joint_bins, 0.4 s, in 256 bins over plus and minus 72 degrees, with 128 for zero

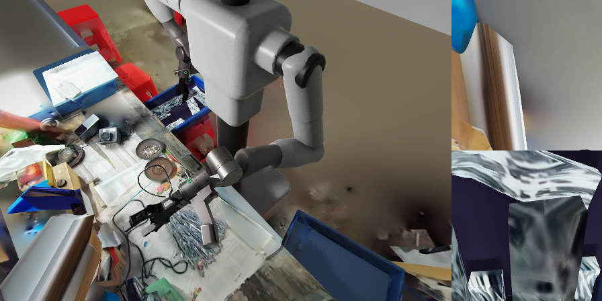R joints -60 84 -46 -99 -105 29 18, -39 -444 -31, 28 0 -96, 0 100 0, 37. L joints 11 15 5 -126 -103 -2 40, 486 199 289, 94 -17 -31, 30 -5 95, 69. Camera 468 500 892, -40 -45 -80, -75 66 0

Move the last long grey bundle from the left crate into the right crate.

131 123 129 132 126 124 126 0 128 128 128 128 128 128 128 253
